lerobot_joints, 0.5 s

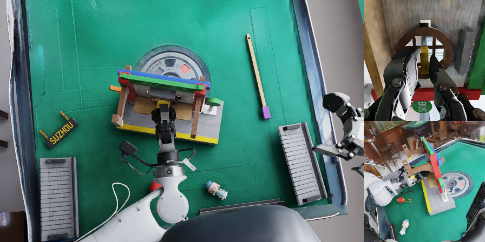R joints -25 15 -1 -116 -24 -48 -34, 323 -263 337, 47 88 1, 85 -45 -27, 120. L joints 69 -70 -19 -92 -17 -15 66, 427 53 153, 100 -3 1, -1 0 100, 10. Camera 216 33 1147, 17 -2 -98, -13 -99 0
{"right_j1.pos": -25.5, "right_j2.pos": 15.2, "right_j3.pos": -0.6, "right_j4.pos": -115.8, "right_j5.pos": -23.7, "right_j6.pos": -48.4, "right_j7.pos": -33.6, "right_grip.pos": 100, "left_j1.pos": 69.0, "left_j2.pos": -70.2, "left_j3.pos": -18.8, "left_j4.pos": -91.6, "left_j5.pos": -17.3, "left_j6.pos": -14.6, "left_j7.pos": 65.7, "left_grip.pos": 8}

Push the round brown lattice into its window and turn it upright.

{"right_j1.pos": -25.5, "right_j2.pos": 15.2, "right_j3.pos": -0.6, "right_j4.pos": -115.8, "right_j5.pos": -23.7, "right_j6.pos": -48.4, "right_j7.pos": -33.6, "right_grip.pos": 100, "left_j1.pos": 68.8, "left_j2.pos": -70.6, "left_j3.pos": -19.6, "left_j4.pos": -91.0, "left_j5.pos": -17.3, "left_j6.pos": -14.5, "left_j7.pos": 64.9, "left_grip.pos": 0}
